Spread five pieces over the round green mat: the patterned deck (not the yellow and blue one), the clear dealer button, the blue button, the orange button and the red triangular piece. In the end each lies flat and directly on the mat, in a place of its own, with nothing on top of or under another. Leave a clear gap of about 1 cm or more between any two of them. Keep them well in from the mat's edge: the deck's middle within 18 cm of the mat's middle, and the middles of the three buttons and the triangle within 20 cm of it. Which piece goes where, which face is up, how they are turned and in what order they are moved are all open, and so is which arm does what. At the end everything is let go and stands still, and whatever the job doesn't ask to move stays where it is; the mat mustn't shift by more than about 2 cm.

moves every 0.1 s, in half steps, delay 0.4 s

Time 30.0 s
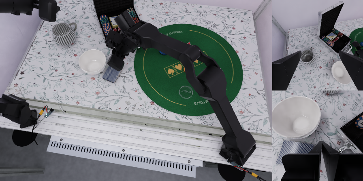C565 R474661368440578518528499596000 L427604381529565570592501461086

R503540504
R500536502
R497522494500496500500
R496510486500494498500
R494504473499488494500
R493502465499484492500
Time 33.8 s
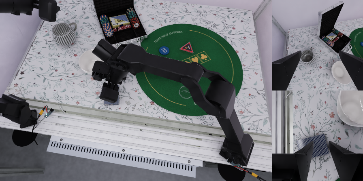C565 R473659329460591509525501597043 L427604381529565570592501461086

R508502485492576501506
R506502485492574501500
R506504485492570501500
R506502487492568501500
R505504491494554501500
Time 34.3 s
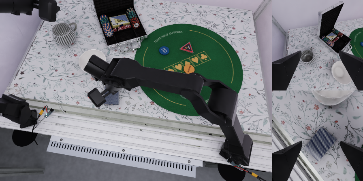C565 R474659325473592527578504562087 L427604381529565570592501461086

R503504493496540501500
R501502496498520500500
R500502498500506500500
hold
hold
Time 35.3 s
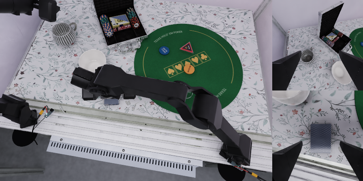C565 R476659322492594533600506506086 L427604381529565570592501461086

R496540513
R498528510
R497518507
R500512502500500500495
R500506502500500500495
R500502500500500500490
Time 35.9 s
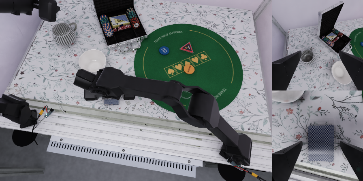C565 R475667325492594533600506505086 L427604381529565570592501461086

R500500500500500500490
R500500500500500500490
R500500500500500500490
R500500500500500500490
R500500500500500500490
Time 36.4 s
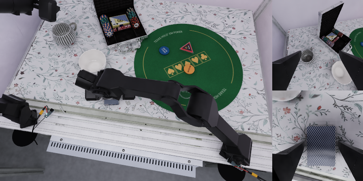C565 R475669325492594534600506505070 L427604381529565570592501461086

R500500500500500500495
R500500500500500500495
R500500500500500500495
R500500500500500500505
hold
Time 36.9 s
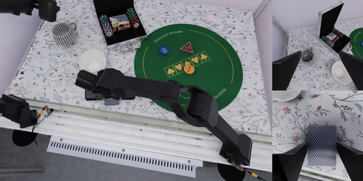C565 R475669325492594534600506505059 L427604381529565570592501461086

R504480501
R510460502500502500500
R541440516500510500500
R567430530500518500500
R600446546500526500500
R617460551500528500500
R625482554500530500500
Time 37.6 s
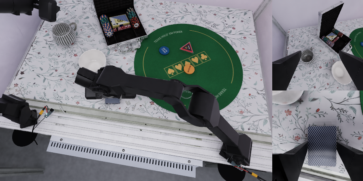C565 R477664326493594533600506504059 L427604381529565570592501461086

R626494556500532500500
R619512555500530500500
R613524550500528500500
R593536543500524500500
R576544535500518500500
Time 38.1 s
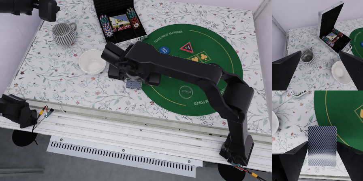C565 R503653338501594534598506482059 L427604381529565570592501461086

R550548523500512500500
R533550515500508500500
R515538508
R507530503
R502516502500500500525
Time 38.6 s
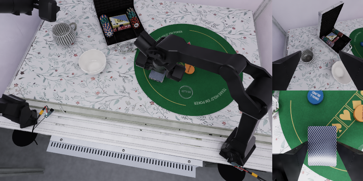C565 R527661350508594533592506461059 L427604381529565570592501461086

R500508500500500500525
R500502500500500500515
hold
hold
hold
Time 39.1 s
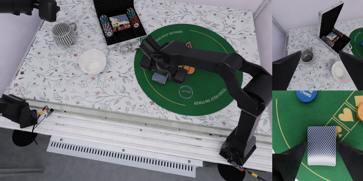C565 R530668351509594533591506459077 L427604381529565570592501461086

hold
R500484498
R500468498
R503440495
R507422491
R515412480
R522412468
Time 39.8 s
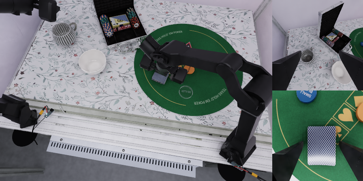C565 R530667351509594533591506459082 L427604381529565570592501461086

R527434462
R527454464
R517480479
R505494493
hold
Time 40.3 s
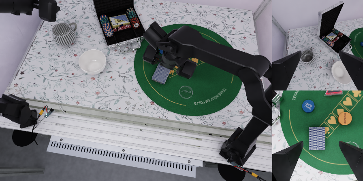C565 R533648346509594533591506459082 L427604381529565570592501461086

hold
hold
hold
hold
hold
